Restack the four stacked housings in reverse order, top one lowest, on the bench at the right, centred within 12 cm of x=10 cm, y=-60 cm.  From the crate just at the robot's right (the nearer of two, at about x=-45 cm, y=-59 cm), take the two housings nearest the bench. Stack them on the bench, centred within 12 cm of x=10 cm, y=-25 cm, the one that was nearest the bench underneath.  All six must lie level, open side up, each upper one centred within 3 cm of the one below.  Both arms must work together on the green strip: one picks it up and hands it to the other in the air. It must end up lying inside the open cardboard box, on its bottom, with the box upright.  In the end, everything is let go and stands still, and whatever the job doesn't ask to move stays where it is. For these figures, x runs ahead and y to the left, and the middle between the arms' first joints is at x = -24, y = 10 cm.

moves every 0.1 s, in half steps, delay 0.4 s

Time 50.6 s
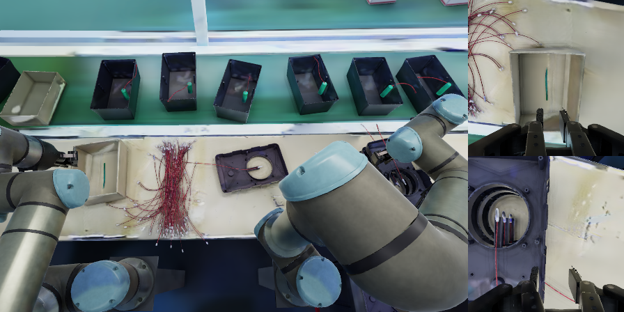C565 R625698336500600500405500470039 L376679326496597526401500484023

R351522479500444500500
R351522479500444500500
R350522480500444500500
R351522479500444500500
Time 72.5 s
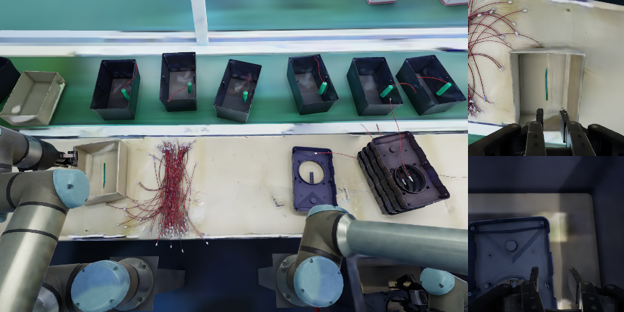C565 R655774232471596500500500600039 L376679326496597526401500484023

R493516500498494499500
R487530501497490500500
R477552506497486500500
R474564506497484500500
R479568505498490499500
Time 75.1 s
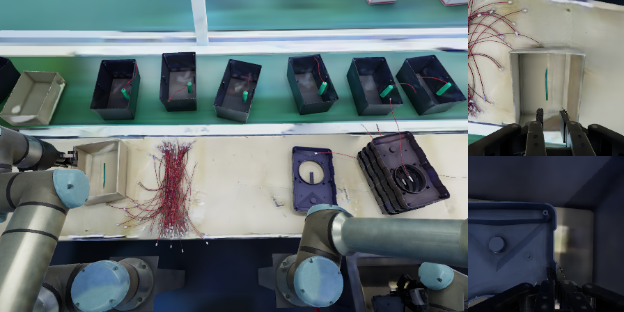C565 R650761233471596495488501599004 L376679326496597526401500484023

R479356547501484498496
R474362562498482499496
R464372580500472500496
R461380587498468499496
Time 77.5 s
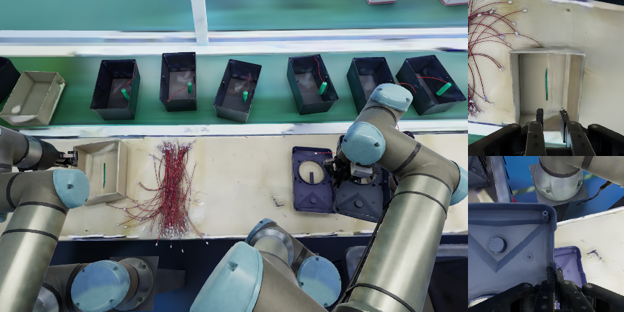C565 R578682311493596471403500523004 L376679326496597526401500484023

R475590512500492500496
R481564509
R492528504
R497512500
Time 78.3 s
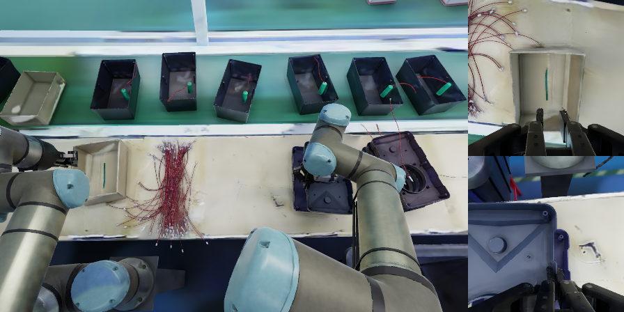C565 R564711318498596471400500508004 L376679326496597526401500484023

R462512520
R458518525
R467528519
R482530512
R495526504
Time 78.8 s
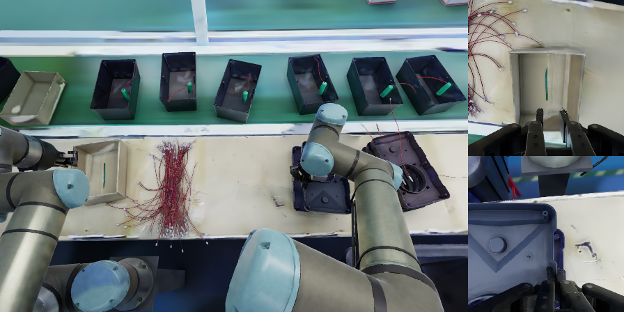C565 R562711319498596471400500508004 L376679326496597526401500484023

R496520502
R498510499500498500535
R498504499500498500535
R498500499500498500535
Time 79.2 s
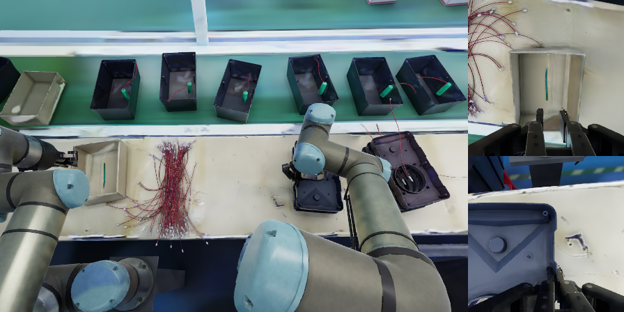C565 R556716322498596471400500508004 L376679326496597526401500484023

R500500500500500500525
R500500500500500500513
hold
hold
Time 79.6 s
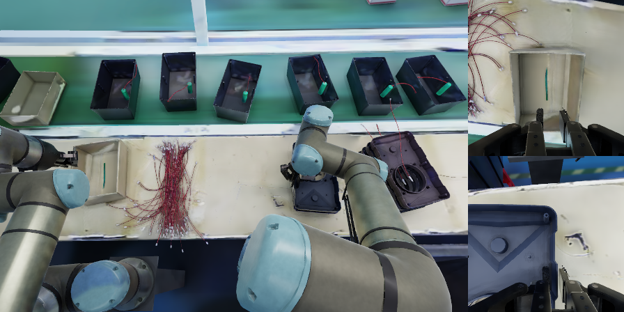C565 R556718322498596471400500507020 L376679326496597526401500484023

hold
R500484500
R500468500
R502428501
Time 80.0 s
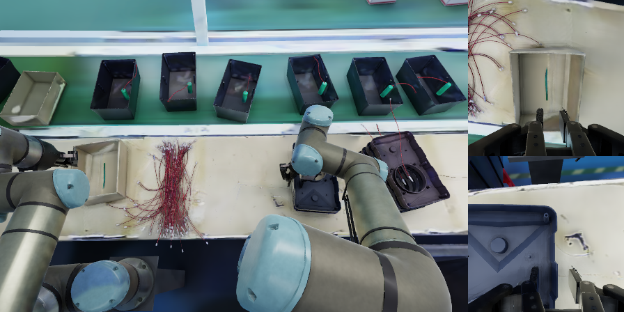C565 R556718322498596471400500507039 L376679326496597526401500484023

R502404501
R500386503
R499390502
R499416502
R499442502
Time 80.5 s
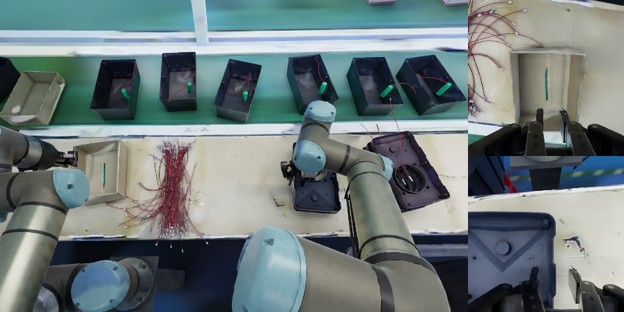C565 R556713322498596471400500507039 L376679326496597526401500484023

R500476500
R500488503
hold
hold
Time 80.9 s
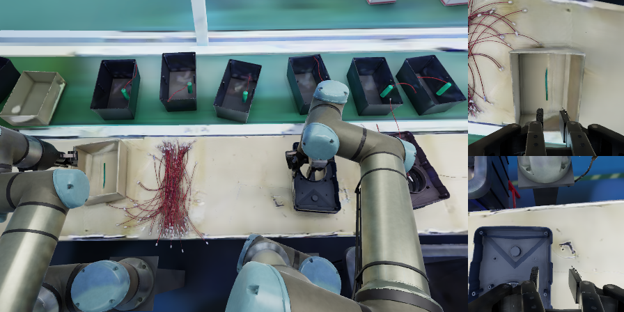C565 R556692322498596471400500507039 L376679326496597526401500484023

hold
hold
hold
hold
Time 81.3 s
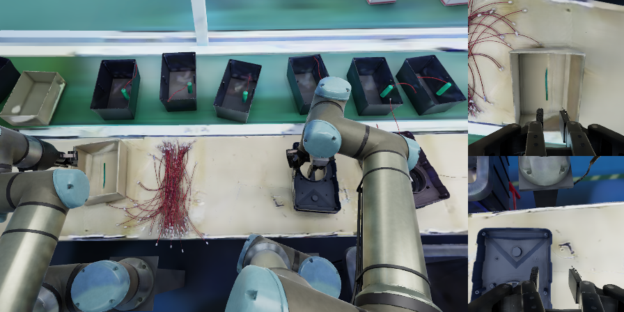C565 R556690322498596471400500507039 L376679326496597526401500484023

hold
hold
hold
hold
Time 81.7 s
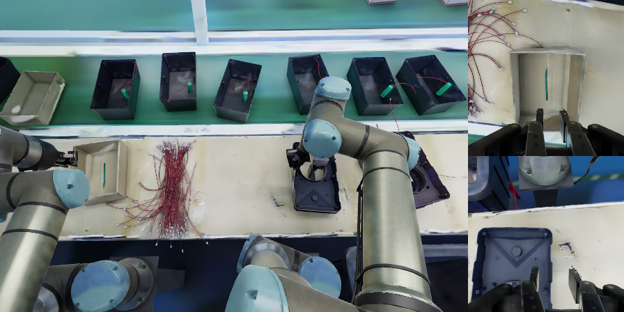C565 R556690322498596471400500507039 L376679326496597526401500484023

hold
hold
hold
hold
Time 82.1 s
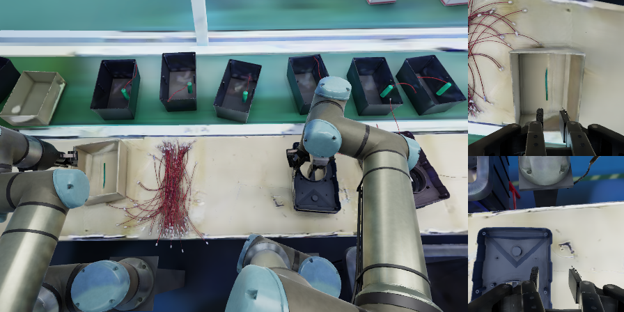C565 R556690322498596471400500507039 L376679326496597526401500484023

done
